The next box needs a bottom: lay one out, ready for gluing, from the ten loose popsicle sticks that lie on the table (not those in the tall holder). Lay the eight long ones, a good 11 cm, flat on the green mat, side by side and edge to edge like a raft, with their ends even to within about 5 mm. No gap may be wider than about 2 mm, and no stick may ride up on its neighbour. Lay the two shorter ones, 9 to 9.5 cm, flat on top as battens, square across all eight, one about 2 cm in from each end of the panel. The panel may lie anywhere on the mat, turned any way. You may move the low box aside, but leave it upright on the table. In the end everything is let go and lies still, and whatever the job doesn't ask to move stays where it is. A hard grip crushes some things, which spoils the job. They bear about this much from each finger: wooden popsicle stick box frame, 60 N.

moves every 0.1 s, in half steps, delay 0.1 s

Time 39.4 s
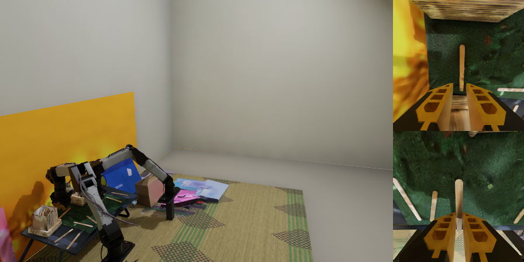C514 R352702587491599506529497596008 L309699576490598514598513483021

R504512499 L507526497
R502514499 L507528497
R502516499 L505534496
R504512500 L507532495496500495500
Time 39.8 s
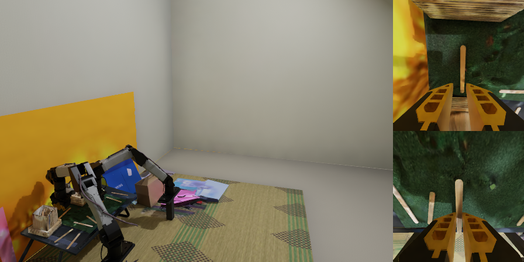C514 R353705587491599506529497596008 L308700576489598515598513483021

R504506500 L509530494496500495500
L509524494496500495500
L509518494
L509518494
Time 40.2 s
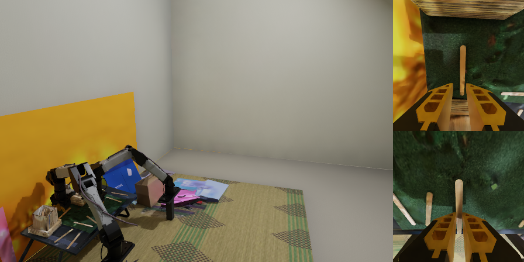C514 R353706588492599506530497595008 L308701576490598514598512483021

L509518494
L509518494
L509518494
L509516494
L509516494
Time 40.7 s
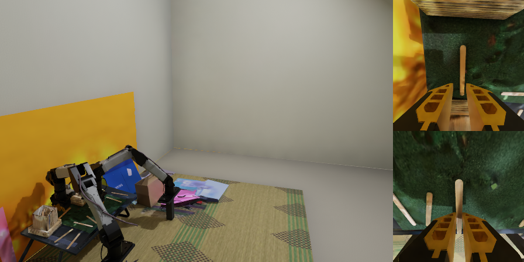C514 R353706588492599506530497595008 L308702576490599514598512483021

L507514495
L507514495
L507516495
L507514497
L507514497
L507514495
L507514495
L507514495
L507514495
L507514495
L506510498
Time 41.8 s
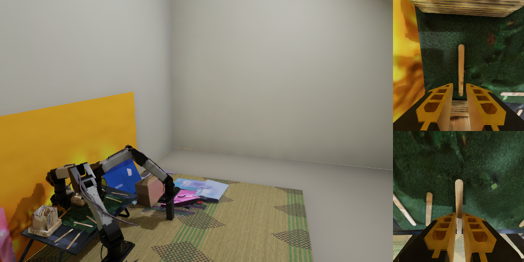C514 R353706588492599506530497595008 L309703576491599513598511483021

L502506499
hold
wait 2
R499508498 L501508502
R500514500 L499514503
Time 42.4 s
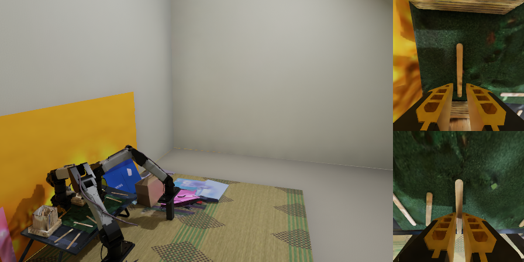C514 R353706588492599506530497595008 L309704575491599513598511483021

R500518500 L498518501
R500518500 L500520500
R498518501 L500518500
R498518501 L500516500
